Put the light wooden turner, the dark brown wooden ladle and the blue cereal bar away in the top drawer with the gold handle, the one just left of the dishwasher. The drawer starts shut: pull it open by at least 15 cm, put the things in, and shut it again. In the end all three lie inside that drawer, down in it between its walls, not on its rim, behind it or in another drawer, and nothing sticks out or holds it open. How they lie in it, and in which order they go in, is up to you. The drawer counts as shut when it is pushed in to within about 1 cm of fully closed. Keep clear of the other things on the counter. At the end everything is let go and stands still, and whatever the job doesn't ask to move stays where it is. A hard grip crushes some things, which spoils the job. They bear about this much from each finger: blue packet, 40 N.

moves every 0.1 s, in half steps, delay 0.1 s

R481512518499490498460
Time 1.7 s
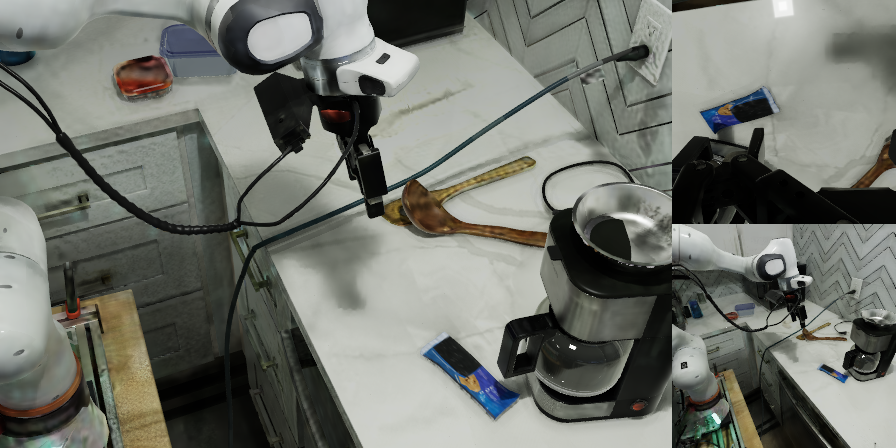C545 R509686446518597486477518596088e385607412

R460526535495480496460
R443534553494470494460
R430538558492466491460
R426534555491464489466
R426534551493462488476
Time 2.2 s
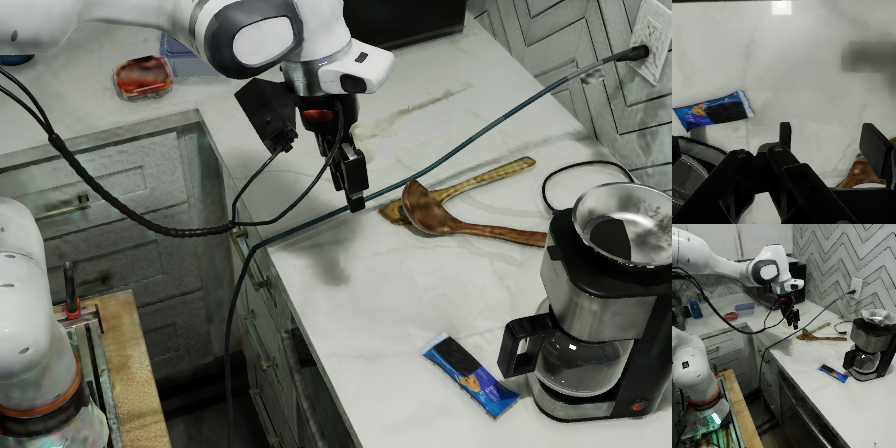C545 R503692454520597487465520592049e383608411

R446520530494472490486
R447522529494472490500
R447524532491470489500
R439530543491466489500
R454522532492474491500
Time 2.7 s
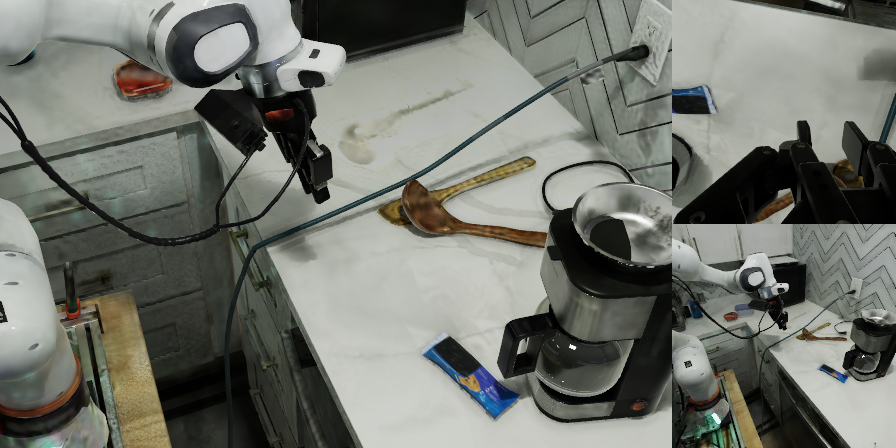C545 R492698463526596487451525583029e376610408

R452522533491472489500
R450524537491470489500
R441530546488466488500
R454522532490474492500
R453522535490474492500
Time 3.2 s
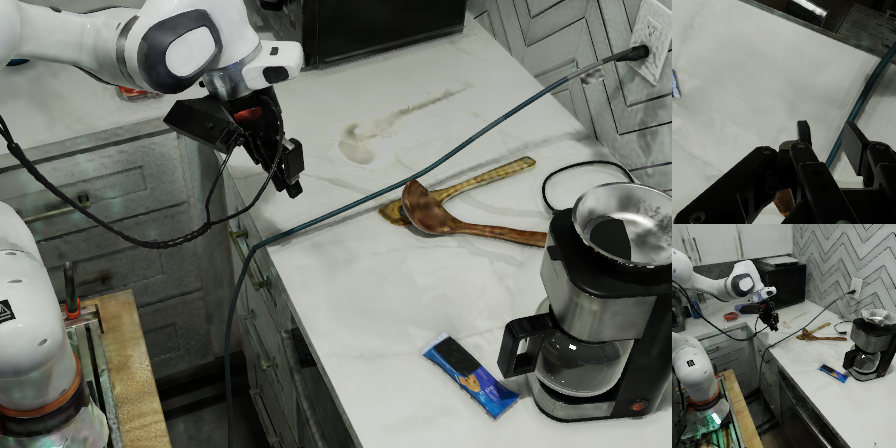C545 R482705472532594487438531572029e372611405

R452524537489472490500
R444530547488468488500
R456522535492476491500
R454522536491476489500
R453524539491474489500
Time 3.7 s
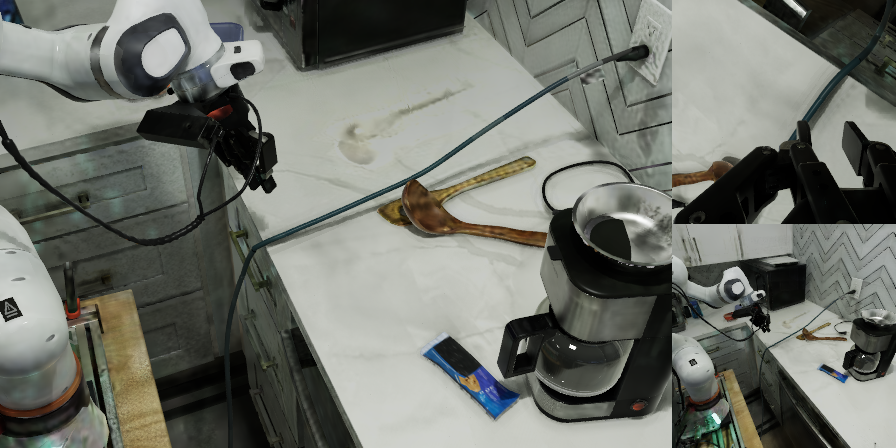C545 R472710480537592487428537559029e371612404

R445530549488470488500
R457524537492478491500
R456528543490478492500
R454534548488476491500
R446540558488474491500
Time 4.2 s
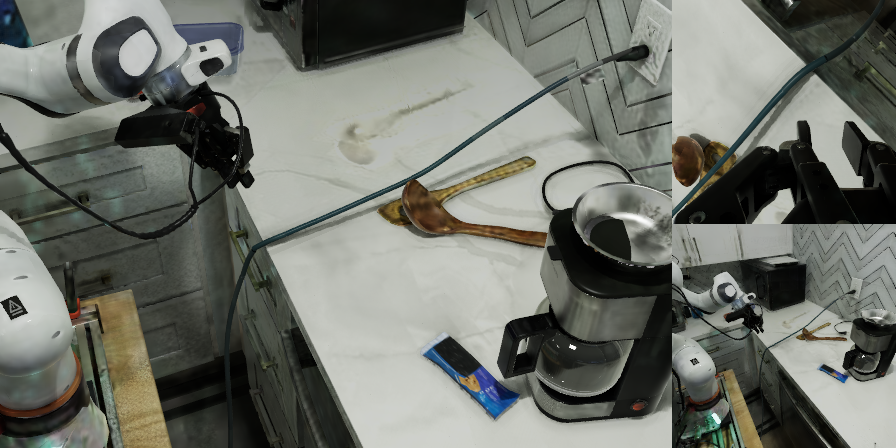C545 R463715487544589488422545544029e370612404

R442552562485472490500
R443558561485470490500
R449558558485470490500
R457566558483470491500
R464572556483470491500
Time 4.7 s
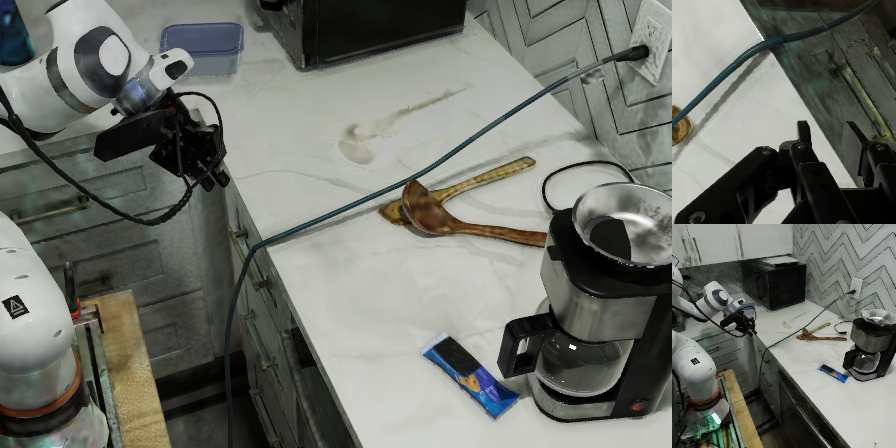C545 R452724496552584488419554523029e373611410

R472570554486474492500
R479580552486474492500
R485586549484476493500
R488590547484476493500
R493596544485478495500
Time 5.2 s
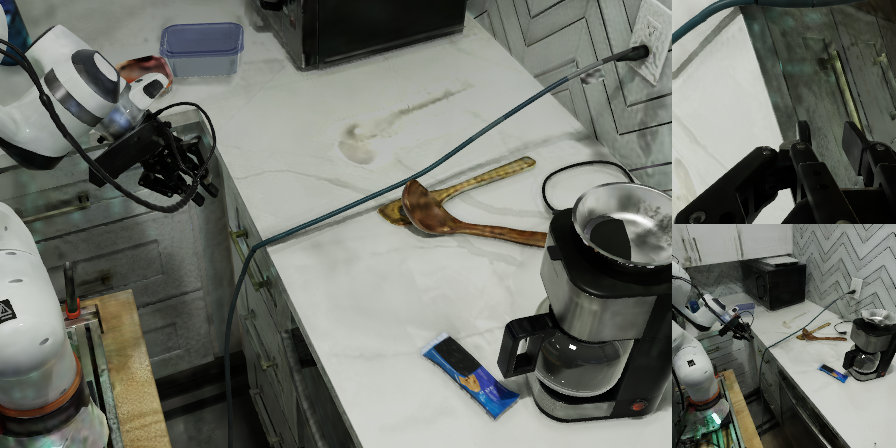C545 R447737502562577490422563500029e383609423

R499600538485480495500
R501600537487482498500
R497586534492490502500
R497582530494494506500
R503570524494496501500e637558563
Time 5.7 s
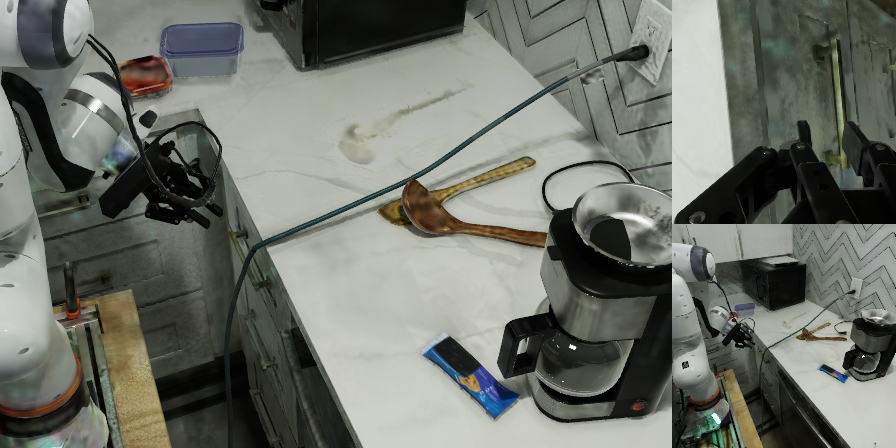C545 R448752505569572492428567481029e412611437

R504560519495494499500
R503548517495494496500
R504538514496494493500
R505528513498496492500
R505524513499496494500
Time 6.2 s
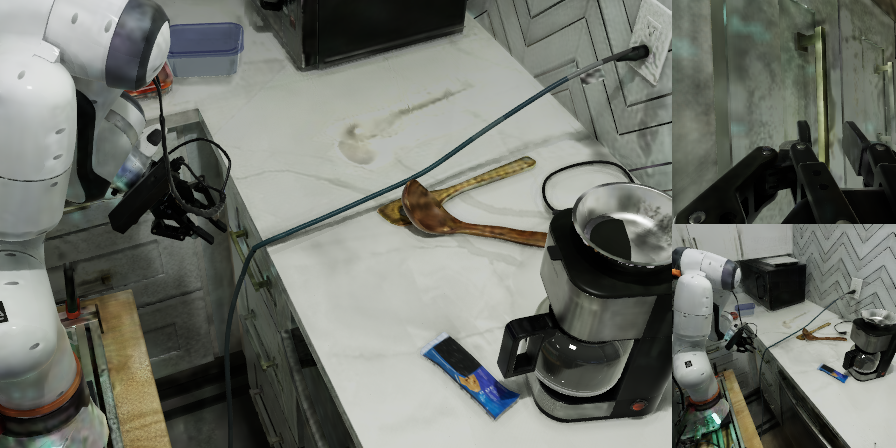C545 R448762506569572492429566475029e429618445

R505522513499498494500
R508520514499498494500
R508520514499498494500
R507514512500498493500
R506510510
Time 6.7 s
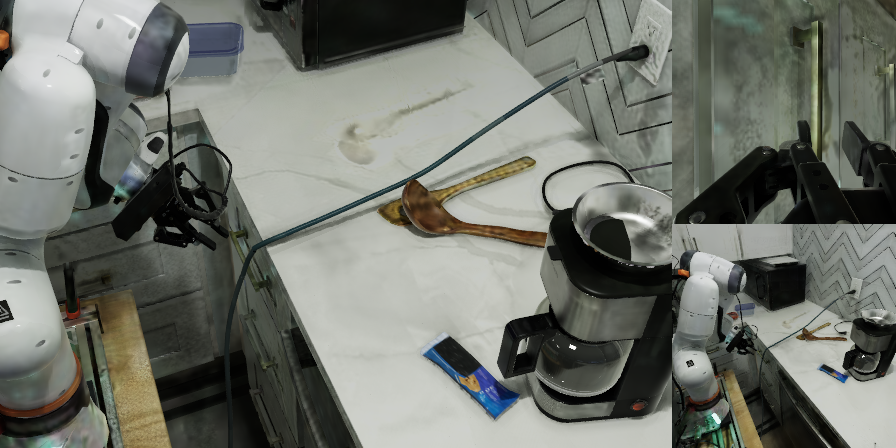C545 R449766507570571492430566472029e433622449

R506504510
R504500511
R506498510
R506498510
R503500510
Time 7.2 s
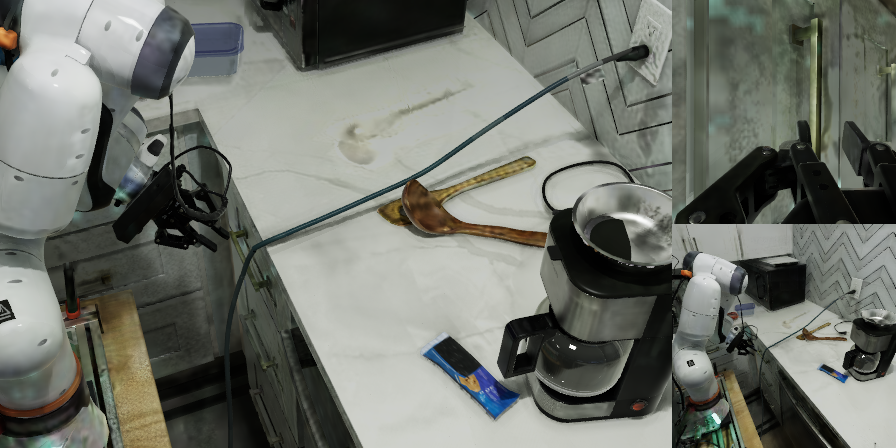C545 R449767507571570493431567472029e434623450

R501500506
hold
hold
hold
hold
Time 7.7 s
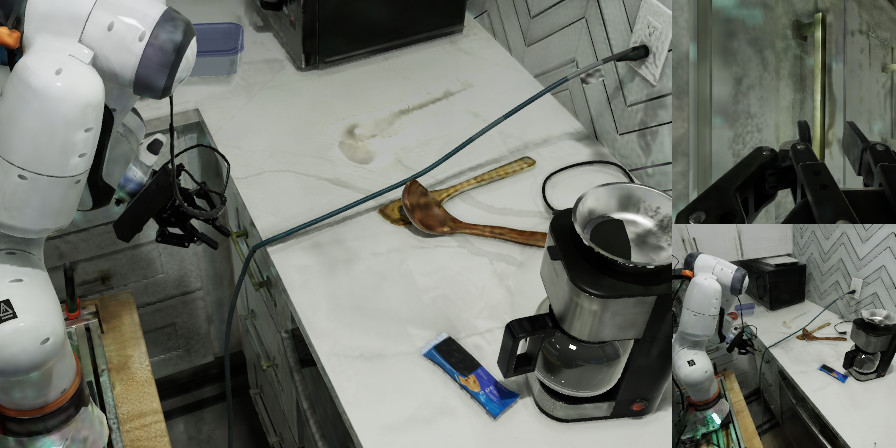C545 R449767508572569493432568473029e435624451

hold
R512512497
R526524496
R534536494
R536544495
R535548496
R533548497
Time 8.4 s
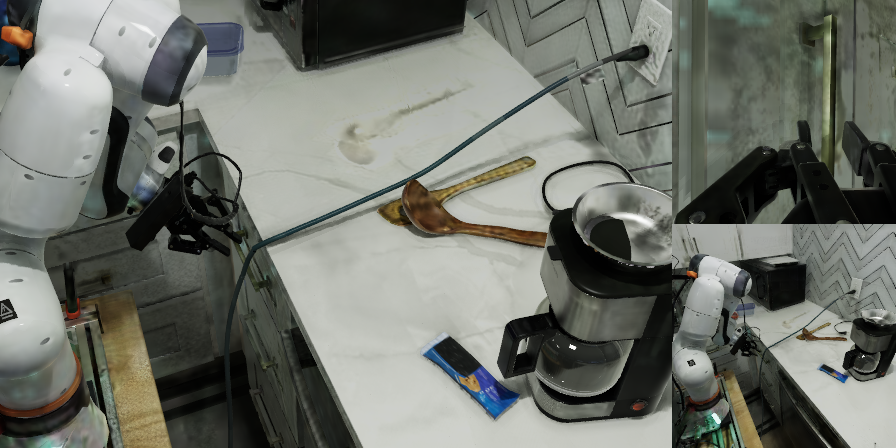C545 R455771507573568493433569472029e438627452

R521534499
R510522501
R500508504
R498500504
R498498504501500502470
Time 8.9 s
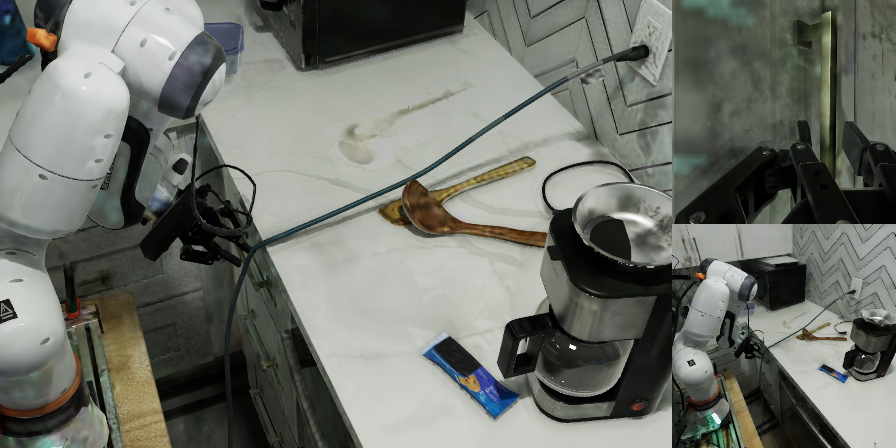C545 R459777507572569493432568472029e442631454

R497498502501500502470
R497498502501500502474
R498498501498500501484
R498496501500500500488
R498496501500500500488
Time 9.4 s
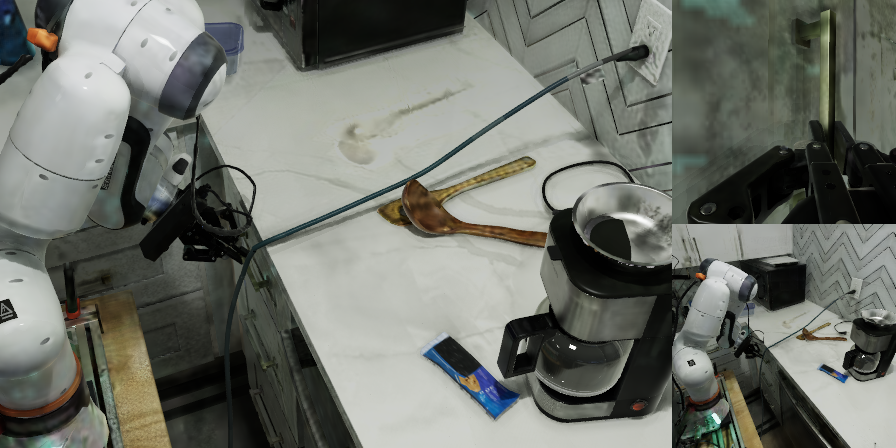C545 R458777507572569493432568473012e442631454

R498496501500500500488
R498496501
R498496501
R498496501
R498496501
R495496499
R489496497
R480496493
R471496490
R459496485
R447496480
R428496473
R415496467
R400496461
R391496458
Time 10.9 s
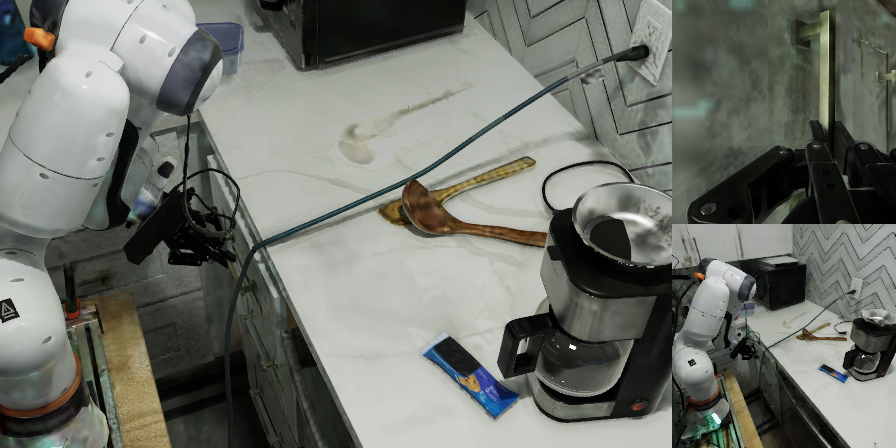C545 R451777504572569492432568473012e441631455

R391496458
R391496458e452486521
R394496458e452488524
R400496461
R428496473
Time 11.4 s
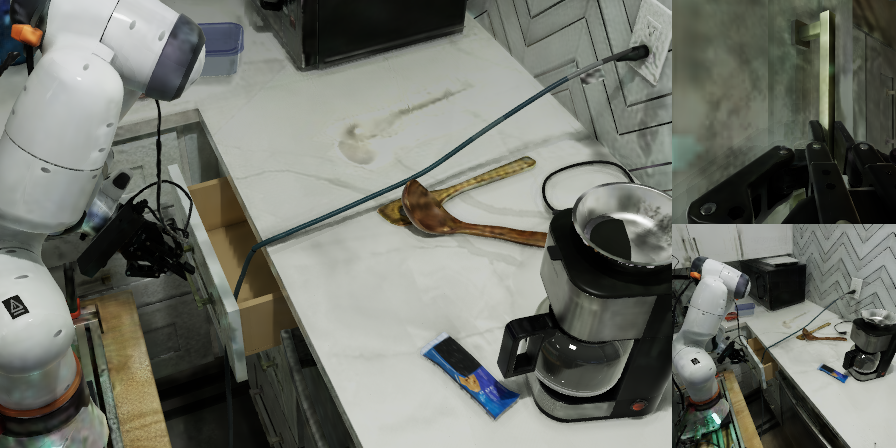C545 R433777496572569491432568473012e435630459

R456496484
R481496495502498499516
R496496500502498499516
R499496503502498499515
R504496500500500500506
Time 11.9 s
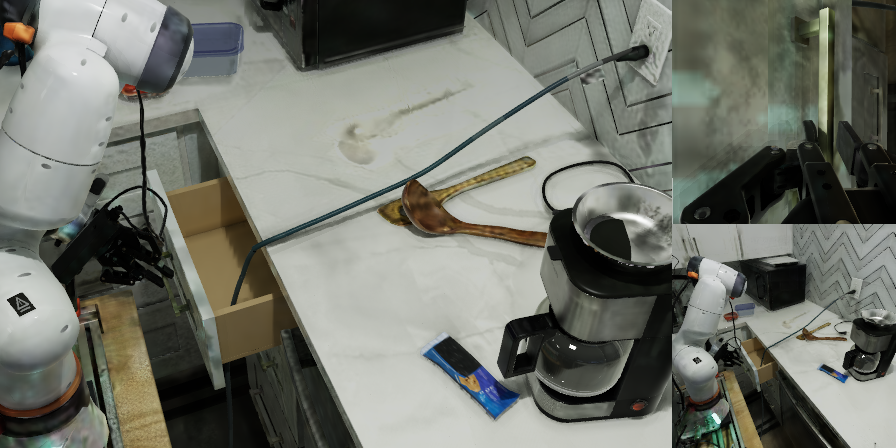C545 R425777494572569493432568472025e431630461

R508498498
R509500495
R506500494
R506502494
R505502492
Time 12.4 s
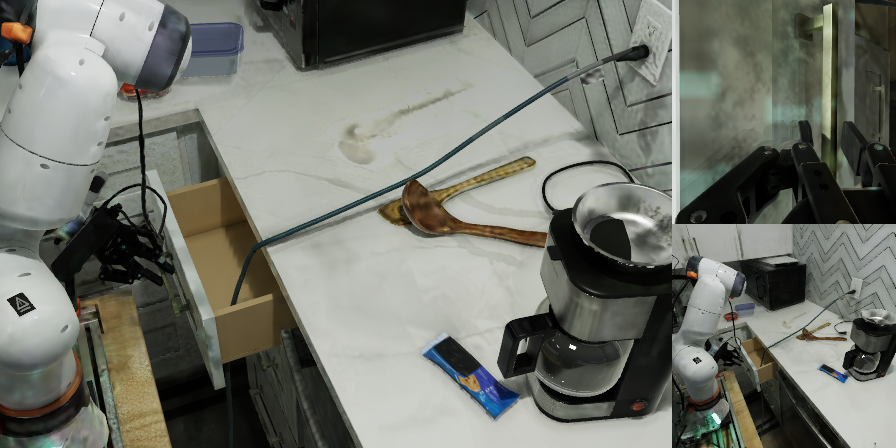C545 R426776494572569493432568473028e431629460

R505502492
R503502494
R474466499500502504500
R446430504502504508500
R447392508505510520500
R467366510510514529500
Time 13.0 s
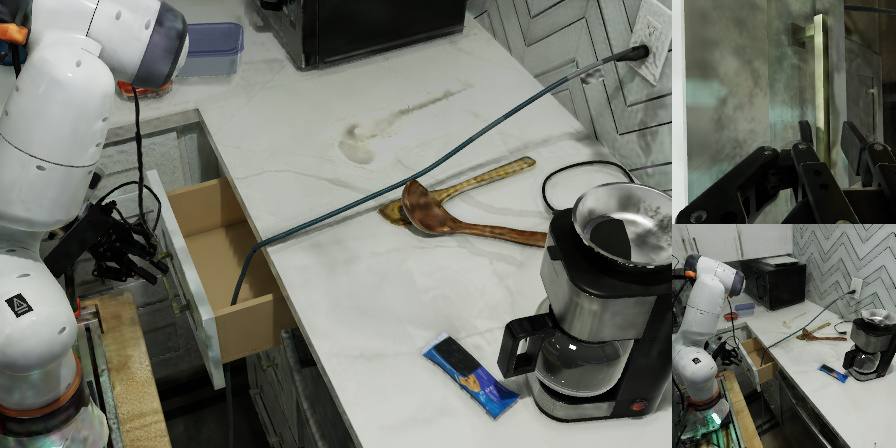C545 R421772494569572490428565475028e430626457

R501352509512518532500
R525352499510520533500e577462289
R543372502509530539472e636510310
R550378522513540550472e679542320
R568392548519546552476e678554341
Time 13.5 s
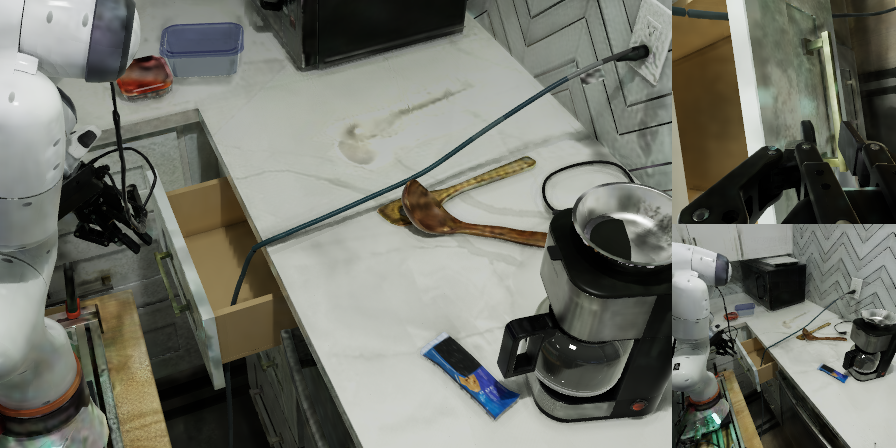C545 R419754494559580487419557485019e424613434

R582412563521546551486e659558368
R581440562518540543500
R573464557513536534500
R568478555511534526500
R563482556508530521500
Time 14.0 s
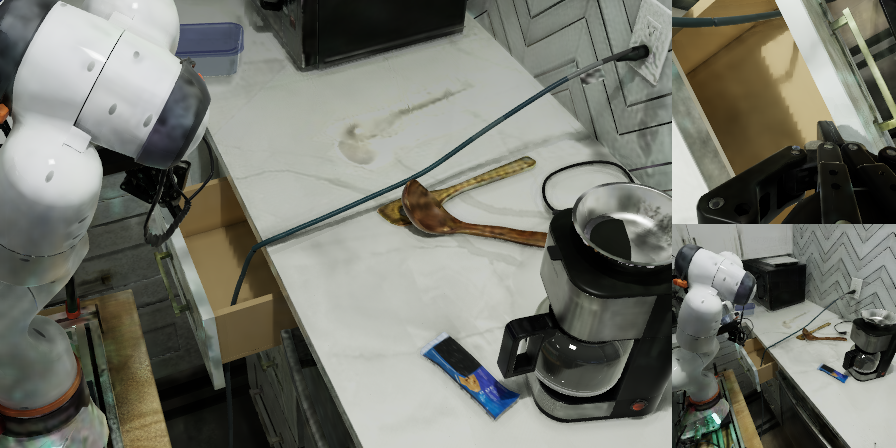C545 R435745501534592482408537513000e443618416

R548514550508532518500
R529544545507532517500
R514556538506528515500
R497560530505528509500
R484560524505528504500
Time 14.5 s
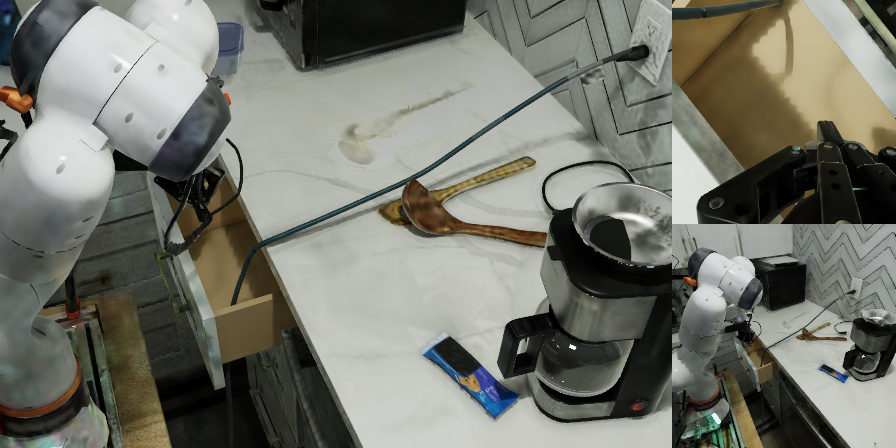C545 R443751504521596479409527531000e448622419

R473542518505524501500
R470524516504520500500
R468506512506516499500
R465500507506514499500e483490510
R462498502504514500500e481486507
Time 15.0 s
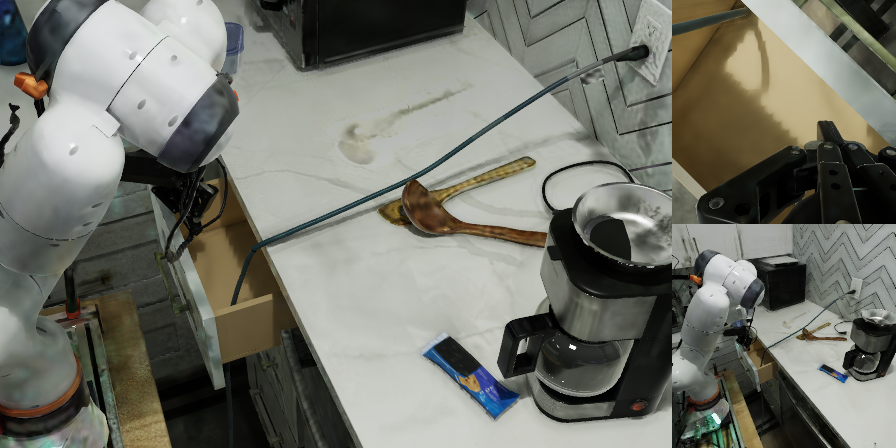C545 R439758504517596478413525543000e449624425

R461496497504514500500
R452492494505526497500
R437492488505536497500
R424494482504542500500
R420496482505542501500
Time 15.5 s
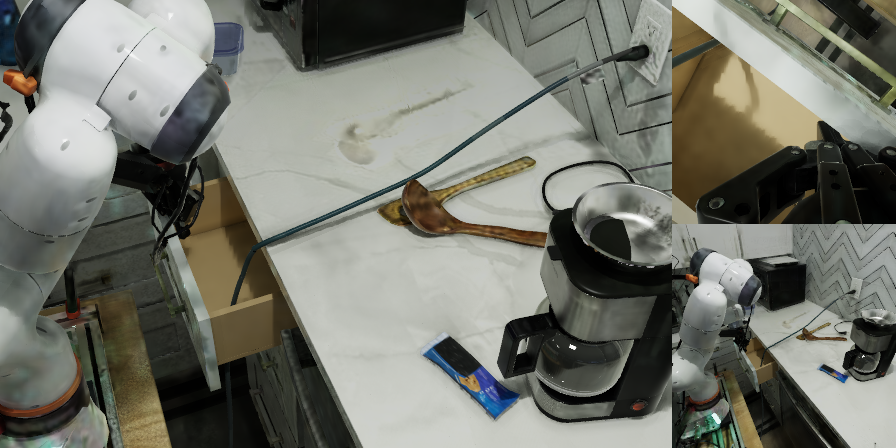C545 R433759502515596477420526555000e447622425

R425496484505538501500
R444496491504526502500
R455496494504518502500
R464496498504512502500
R468494501504508502500
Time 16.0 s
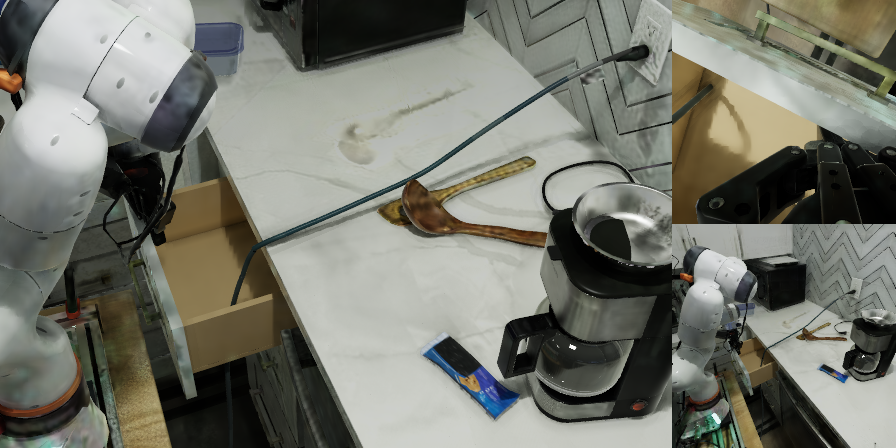C545 R424759498512596475431526568000e443620426

R467494499505506504500
R464494498505506504500e486492496
R462494499505506504500e486492496
R461494497504506502500
R468494501
